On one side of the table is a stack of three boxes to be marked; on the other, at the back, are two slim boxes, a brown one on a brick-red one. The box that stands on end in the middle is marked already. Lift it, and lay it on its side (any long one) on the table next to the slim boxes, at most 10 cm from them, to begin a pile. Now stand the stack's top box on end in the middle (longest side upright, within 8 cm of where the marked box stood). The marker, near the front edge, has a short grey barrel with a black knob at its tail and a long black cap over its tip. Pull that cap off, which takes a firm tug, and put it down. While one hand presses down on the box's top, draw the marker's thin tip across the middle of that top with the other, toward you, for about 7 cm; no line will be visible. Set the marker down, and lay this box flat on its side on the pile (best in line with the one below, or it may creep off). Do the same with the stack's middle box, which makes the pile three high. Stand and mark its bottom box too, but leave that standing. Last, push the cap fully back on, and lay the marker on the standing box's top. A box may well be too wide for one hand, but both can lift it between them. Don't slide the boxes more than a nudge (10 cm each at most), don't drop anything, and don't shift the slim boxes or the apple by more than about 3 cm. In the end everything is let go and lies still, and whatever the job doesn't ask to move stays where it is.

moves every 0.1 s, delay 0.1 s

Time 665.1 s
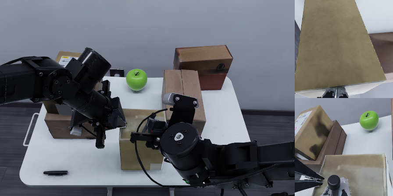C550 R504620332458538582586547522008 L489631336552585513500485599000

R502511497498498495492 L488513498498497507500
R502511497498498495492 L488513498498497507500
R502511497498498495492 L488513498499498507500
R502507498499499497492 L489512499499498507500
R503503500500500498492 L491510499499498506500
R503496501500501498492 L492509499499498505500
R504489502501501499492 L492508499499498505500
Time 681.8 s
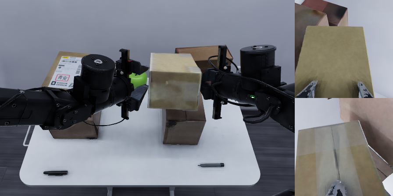C550 R534613363449550570499581441000 L505613364562530573503407536045

R497495508508486507500 L540503500516511495500
R496496508509486507500 L539504499518512496500
R496496509510486507500 L539504498519512496500
R493496505508486507500 L536503494517512496500
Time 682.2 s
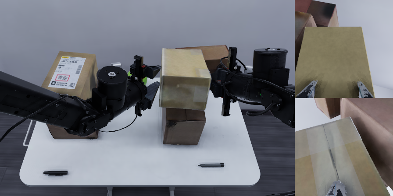C550 R543620368448548570498582443000 L513619370563516576503402519045

R487494502508486507500 L531502490516512497500
R484494500508486506500 L527503488516512497500
R481493496507486506500 L524501484512512498500
R478492494507486506500 L521500482507512498500
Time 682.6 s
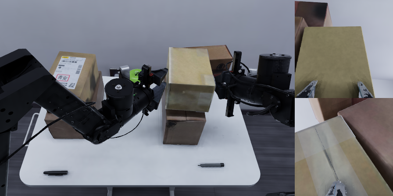C550 R546624371447546571498583445000 L517624373564504577502400503045

R477492494507486506500 L520502482504512498500
R477494493505486506500 L520504481502513499500
R477494493505486506500 L520503481502513499500
R477493492504487506500 L520503481502513499500
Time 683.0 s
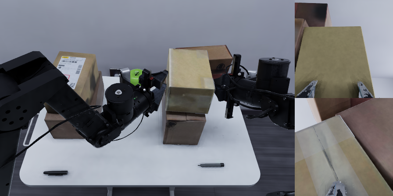C550 R546626371446544572498584446000 L517625373564503577502400502045

R477494492503487505500 L520504480501513499500
R477495492503487505500 L520504480501513500500
R477496491503488505500 L520506480500513500500
R477494491503488505500 L520504480501513500500
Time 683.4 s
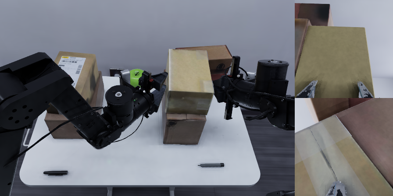C550 R546627372446544572498585447000 L517627373564502577502400501045

R478494491502488505500 L520503480500513500500
R478493491502488505500 L520502480500513500500
R477493491502488505500 L520502480500513500500
R477493491502488505500 L520503480500513500500
R478493491502488505500 L520502480500513500500
R478493491502488505500 L520502480500513500500
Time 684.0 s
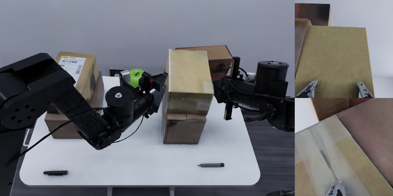C550 R546627372446544572498585447000 L517627373564502577502400501045

R477493491502488505500 L520502480500513500500
R484495494502491503500 L514503485500509501500
R491496498501495502500 L508503490500505501500
R498498501501499500500 L501504496499501501500
R506500504501503498500 L494504502499496501500
R511499504501503498500 L488503503499496501500
R516498504502502498500 L482499503500497500500
R519481502504503498500 L476480503499499501500
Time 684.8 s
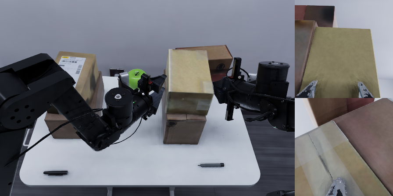C550 R549629372449545573498584446000 L514629373562505578504400503045

R520464501506504498500 L472461505499500502500
R504451499506505497500 L467451505498501502500
R488449496504504497500 L463458505496502504500
R476462497501503498500 L465473504496503504500
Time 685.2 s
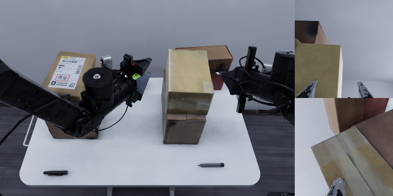C550 R551613371454542578497587451000 L501611375562507578505400505045

R473476500499503498500 L468482503496503504500
R471485502498502498500 L470487502496503503500
R482487503 L480490501498503502500
R481488505500502499500 L479491502499502501500
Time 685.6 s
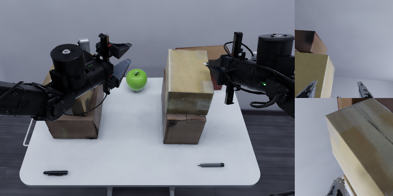C550 R540607370455545577500586449000 L489604377564512576507401509045

R473488506 L473490503499503501500
R466486506500501499500 L465485505
R479489505 L477491503500502501500
R480491505501503499500 L477494503
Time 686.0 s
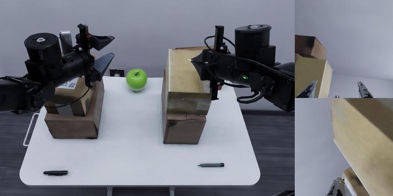C550 R529604370456549576502585447000 L477600378566514574508401511045

R473491506501502499500 L471494504499503501500
R465489506501501499500 L463491506
R477491506 L476493503
R478492505502503500500 L477496502501502501500
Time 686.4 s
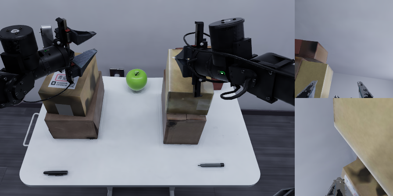C550 R518603371457551575504584446000 L465598379567515573508401513045

R473493505502503499500 L471497503501503501500
R465492505 L463497505
R477493505502503500500 L476497503
R477494505502503500500 L477500501
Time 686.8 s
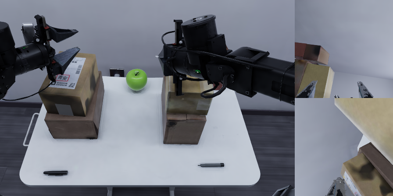C550 R508603371458551575505584445000 L454598380567515572508401513045

R472495505502503500500 L471502502502503500500
R465497504503503501500 L463505504
R477496504503503501500 L476503502
R477497506503503502500 L478504501502502500500
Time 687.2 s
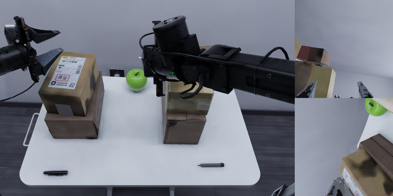C550 R496605371461552576506584445000 L442600380569514571507401513045

R472499507504503502500 L473508501503502500500
R466504505504503502500 L465512502503501500500
R477500504503502503500 L477507501503502501500
R480503506503502504500 L480512500503503500500
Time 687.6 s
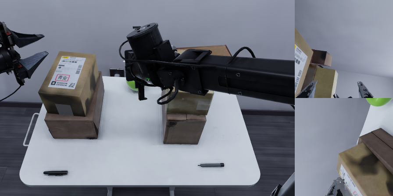C550 R486609371461552576505584446000 L431604380570513570506401512045

R478509508504502504500 L478518500503503499500
R474517507503501504500 L472524500
R481508505503501504500 L482516499
R486510506503501505500 L487519498502502500500
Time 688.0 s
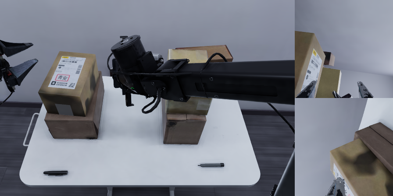C550 R479617372460551576504584446000 L422612380571511570504401511045

R487516506504500505500 L488527497502503499500
R486525504503500505500 L486535497501503498500
R489516503502499504500 L491523498502502499500
R490510502503499505500 L496518498503502500500
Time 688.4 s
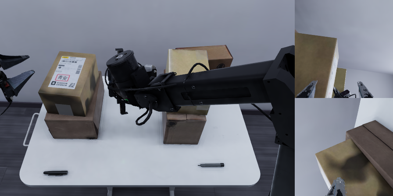C550 R476626372459550576503584446000 L418622379573510568502401512045

R493509503503500505500 L499519497502502500500
R494512502503500504500 L499521497501502499500
R494508502503500504500 L499517498
R494504502503500505500 L499513498501501500500
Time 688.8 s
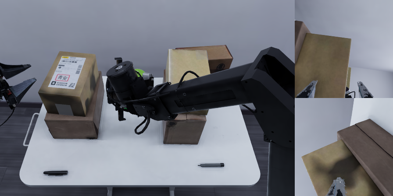C550 R474633372457548577501585447000 L418629379574508566501401511045

R494502501502500504500 L499511498
R496499501502500503500 L500507498
R496498501502500503500 L500506498501501500500
R496500502502501503500 L500507499
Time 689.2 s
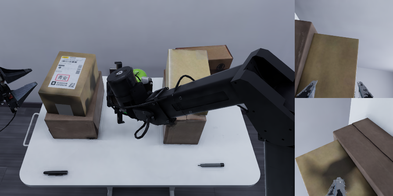C550 R474635372456547577499585447000 L418632378575508566500401511045

R496502502502501503500 L500509499
R497502501502501503500 L501508499
R497500502503501503500 L500506498
R497497502503501503500 L500504498
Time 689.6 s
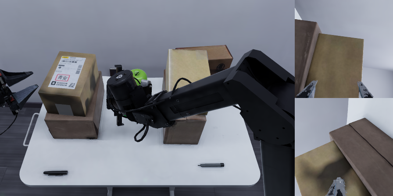C550 R473637372456547577498585447000 L418634378575508566501401511045

R498495502502501502500 L501502499
R499494502
R499494502 L501502499
R498494502 L501502499
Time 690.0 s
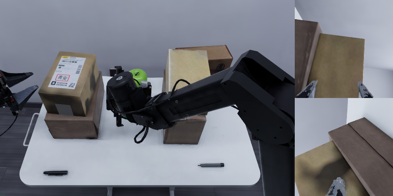C550 R473638372456546577498585447000 L418635378575508566501401511045

R498494502 L501502499
R498494502502501502500
R499494503502501502500
R499494503502501502500
R499494503502501502500
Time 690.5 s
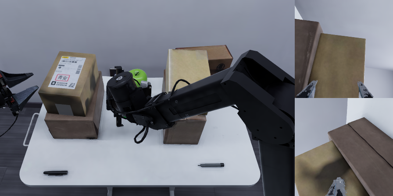C550 R473638372456547577498585447000 L418635378575507566501401510045

R498493503502501502500
R498494503502501502500
R499495502
R499495502
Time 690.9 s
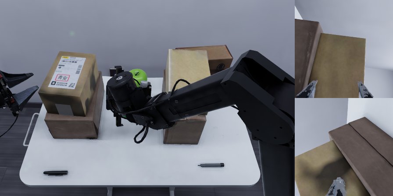C550 R473637372455546577497585448000 L418635377575507566501401511045

R499495502
R499496502
R499495502
R499495502
R499496502
R499495502
R499495502
R499496502
R499496502
R499495502
R499495502
R493495503 L506499499
R488495503 L512499498
R478497503 L521499498
R472498504 L526497499
R474498503 L524496499
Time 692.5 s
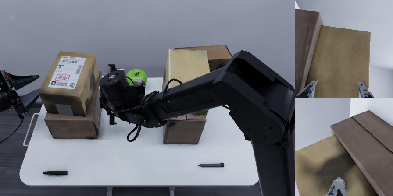C550 R465637373455545577497585448000 L426636376576508564500401512045

R479498503 L519496500501499500500
R484497499501499501500 L513497498501501499500
R486496495500496503500 L510497495501504499500
R482494491499492505500 L512497491500508499500
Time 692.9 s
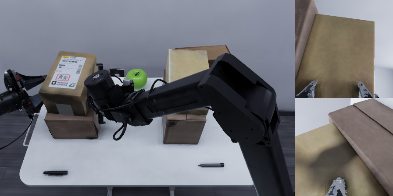C550 R461637374456545578497586449000 L430635376576507565500401511045

R477493488499490506500 L516497487500511498500
R474492486498488507500 L518497485500512498500
R472491484498487507500 L520496483500514498500
R472487484499487507500 L520493483501514498500
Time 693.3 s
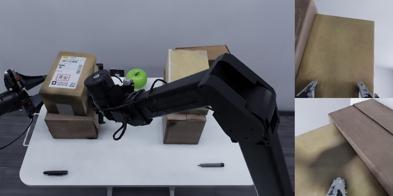C550 R461637374456545577497585448000 L430635376576507565500401511045

R472483485499487508500 L519490483501514497500
R472475485499487508500 L519482483501514497500
R472468484499487508500 L519475483501514498500
R471467483499487508500 L519476484501514498500
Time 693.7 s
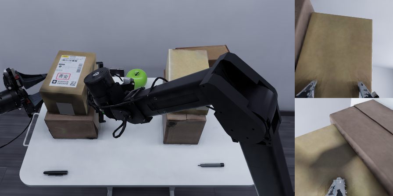C550 R461634374456546577497585448000 L430631375576507564500401510045

R471471483500487509500 L519483485500513498500
R471478482500487509500 L519490485500513498500
R470482482500487509500 L518493485500513498500
R470483483500487508500 L518495485501513498500
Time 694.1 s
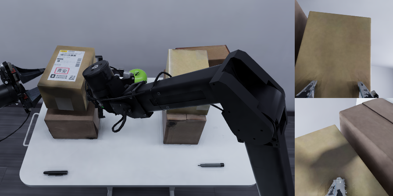C550 R461631374456546577497585448000 L431628375576507564500401511045

R470483483500487509500 L518494485501513498500
R470483482500487509500 L518493485502513498500
R470483482500487509500 L518494485501513498500
R470483482500487509500 L518494485502513498500
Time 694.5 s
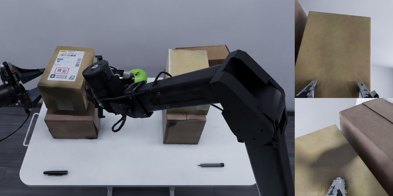C550 R461631375456546577497585448000 L431628375576507564500401511045

R471483483500487509500 L518494485501513498500
R470483483500487509500 L518494485501513498500
R472482479500487509500 L520493482499513498500
R474482475500487509500 L522491478498512498500
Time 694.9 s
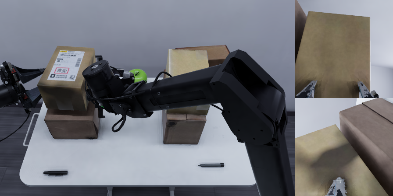C550 R461630374456546577497585448000 L431627374577508564500401512045

R481479466499487508500 L528487469494511498500
R485476460499487508500 L532484464490509499500
R490472457500488508500 L536482463487508499500
R492472456500487509500 L538484463485507499500
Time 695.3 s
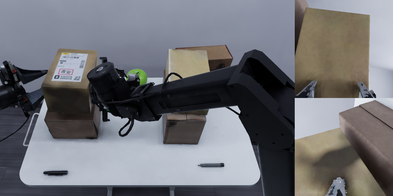C550 R467627368457547577498585447000 L437622367576515563501402522045

R490473459499487509500 L536486465485506498500
R491472461499487509500 L537486467485506498500
R494472460499487509500 L539485467483506498500
R492473462499486509500 L537484469484506498500
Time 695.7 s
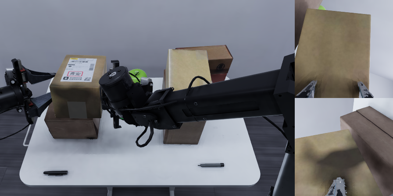C550 R476622359457547577499585447000 L446618358573528562503408538045

R493474464500486509500 L538484470483505498500
R496474464500486509500 L541485469481505499500
R491475468500486510500 L535487473484506498500
R491477469500486510500 L535491474483505498500
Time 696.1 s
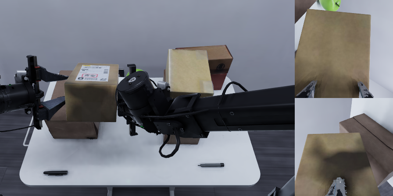C550 R486619352457548577500585447000 L456614352570542558505417555045

R496479468500486510500 L540492472480504499500
R498481468500486510500 L542495470478503499500
R496484471500487511500 L540499471477503499500
R493492473500487511500 L536506473476503499500
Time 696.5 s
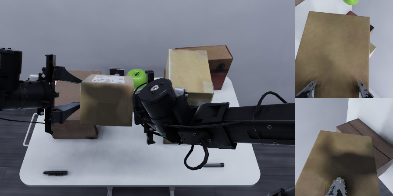C550 R496619346457549576502584446000 L466614346564559549505433574045

R491496475501487511500 L534510475476503499500
R487500478501487512500 L531515478477503498500
R485503481501488512500 L529517480478503498500
R481506484502488512500 L526519482478503498500
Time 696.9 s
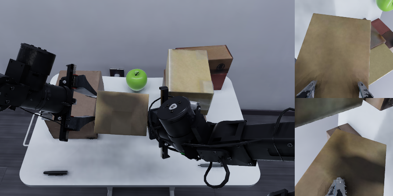C550 R503628340456551574504583445000 L473623341559574533504457590045

R479507486502488513500 L523520484478503497500
R476508488502489513500 L521521486478503496500
R475509489503489512500 L520521487477503495500
R474507491503490512500 L520518488477503494500
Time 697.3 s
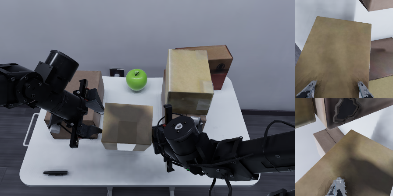C550 R505640337455552573506583445000 L475636338552584514502483598045

R472502493503490513500 L519513490478503494500
R472492494503491513500 L518502491485503492500
R471487495503491513500 L518497492486503491500
R472488495503490512500 L519497492484503491500
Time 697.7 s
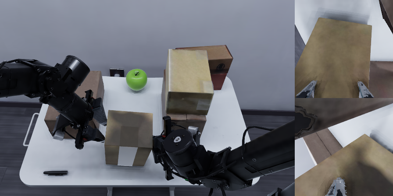C550 R505647337454551573505584445000 L475644338548588498499502600045

R473491494502490512500 L520499491488504490500
R473493493501489511500 L521497491493504488500
R474494492500489510500 L522495491496504487500
R475496490500489509500 L523495491497505487500
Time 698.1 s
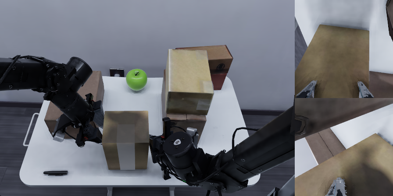C550 R504649338453548575502585447000 L474648338546588492497510599045

R475495489500489508500 L523492491497505487500
R475496488499488508500 L522493491497505487500
R474498487498487507500 L522495491497505488500
R474499487498487507500 L522496492497505488500
